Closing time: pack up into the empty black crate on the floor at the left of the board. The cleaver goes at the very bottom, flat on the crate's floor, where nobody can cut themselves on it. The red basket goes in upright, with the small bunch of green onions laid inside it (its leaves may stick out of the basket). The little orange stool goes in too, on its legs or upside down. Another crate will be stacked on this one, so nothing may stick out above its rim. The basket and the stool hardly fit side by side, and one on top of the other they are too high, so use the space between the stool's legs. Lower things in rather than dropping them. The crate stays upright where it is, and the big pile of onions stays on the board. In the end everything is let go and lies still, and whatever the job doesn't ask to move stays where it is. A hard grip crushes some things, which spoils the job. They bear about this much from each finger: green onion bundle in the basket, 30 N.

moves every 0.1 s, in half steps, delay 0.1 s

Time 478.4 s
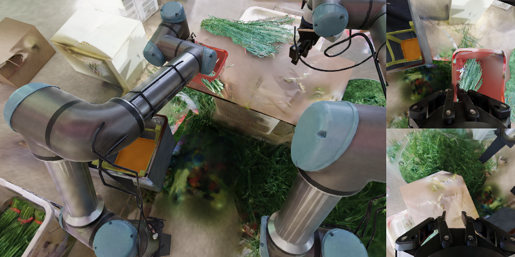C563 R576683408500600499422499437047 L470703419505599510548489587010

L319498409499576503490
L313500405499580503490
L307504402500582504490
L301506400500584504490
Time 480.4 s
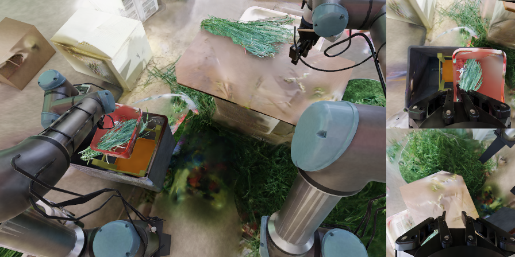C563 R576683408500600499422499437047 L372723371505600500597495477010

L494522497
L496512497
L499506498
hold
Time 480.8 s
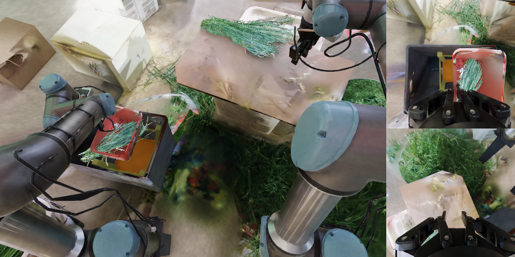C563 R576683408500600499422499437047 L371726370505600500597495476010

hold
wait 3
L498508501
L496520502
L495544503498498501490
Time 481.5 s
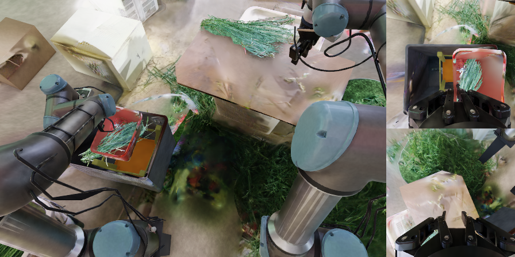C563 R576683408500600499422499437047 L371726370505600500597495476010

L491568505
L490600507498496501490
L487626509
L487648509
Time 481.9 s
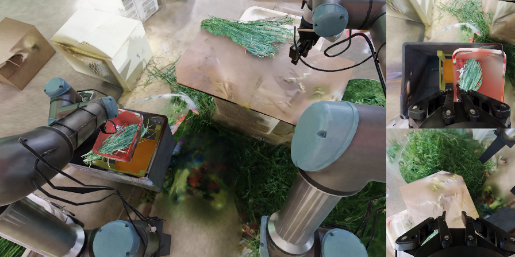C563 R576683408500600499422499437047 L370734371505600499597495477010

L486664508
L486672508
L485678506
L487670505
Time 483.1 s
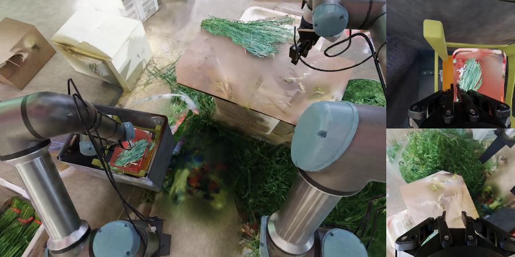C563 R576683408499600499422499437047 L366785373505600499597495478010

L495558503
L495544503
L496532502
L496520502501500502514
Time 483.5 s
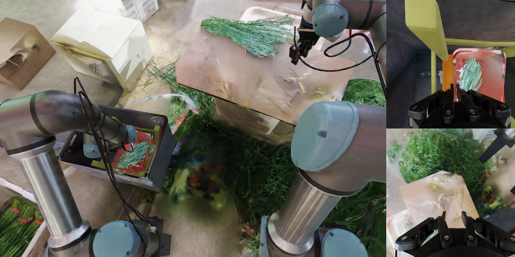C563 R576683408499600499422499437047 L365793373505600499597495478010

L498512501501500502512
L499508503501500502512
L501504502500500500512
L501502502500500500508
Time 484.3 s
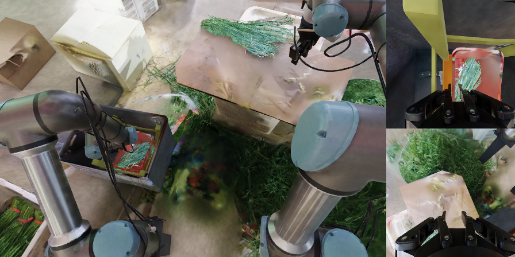C563 R576683408499600499422499437047 L365795373504600499597496478022

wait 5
L500494500
L502486499
L504462498
L504440498
L507410496
L509384495
L512350493
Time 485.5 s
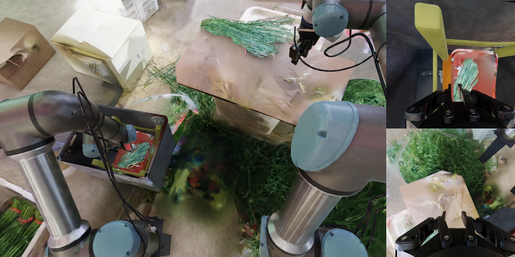C563 R576683408499600499422499437047 L366787373504600499597496478022

L514322492
L512298493
L511284492
L504278495500500500538
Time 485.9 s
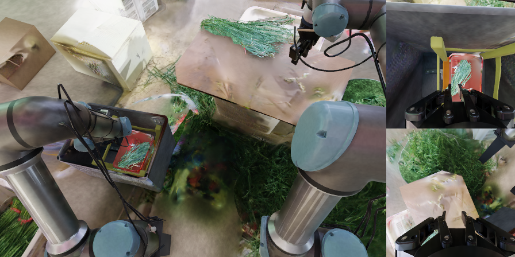C563 R576683408499600499422499437047 L367769373504600499597496478022

L497274499500500500538
L490292503500500500538
L486308508502500499538
L485346506502500499527
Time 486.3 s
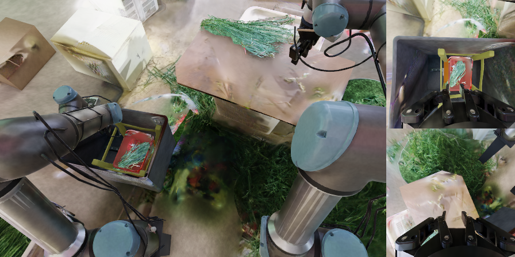C563 R576683408499600499422499437047 L367743373504600499597495478040

L488378507502500499513
L491418505
L493450504
L495472503
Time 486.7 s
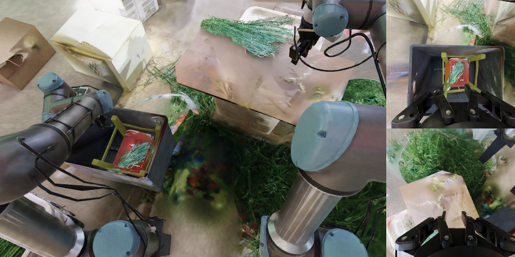C563 R576683408499600499422499437047 L366728373505600499597495478060

L496486502
L498492501
L498494501
L498496501
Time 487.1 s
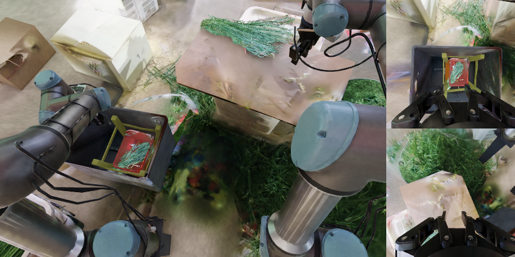C563 R576683408499600499422499437047 L365725374505600499597495478060

hold
hold
hold
hold
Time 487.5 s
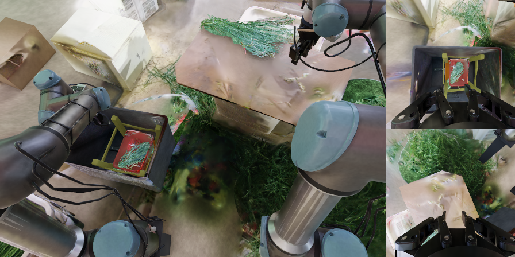C563 R576683408499600499422499437047 L365725374505600500597495478060

hold
hold
hold
hold
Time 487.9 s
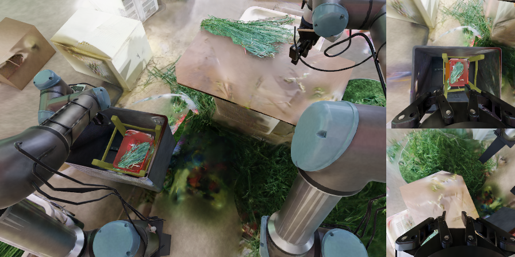C563 R576683408499600499422499437047 L365725374505600500597495478060

hold
hold
hold
hold
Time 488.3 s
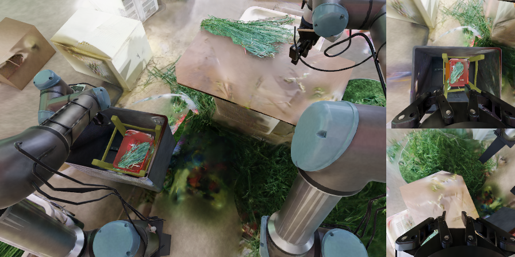C563 R576683408499600499422499437047 L365725374505600500597495478060

hold
hold
hold
hold
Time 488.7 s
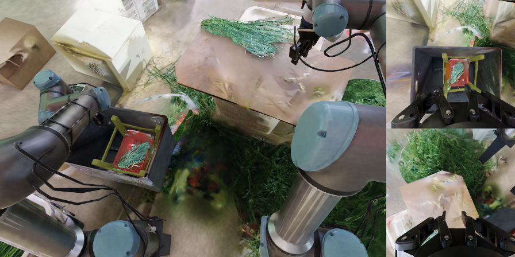C563 R576683408499600499422499437047 L365725374505600500597495478060

done
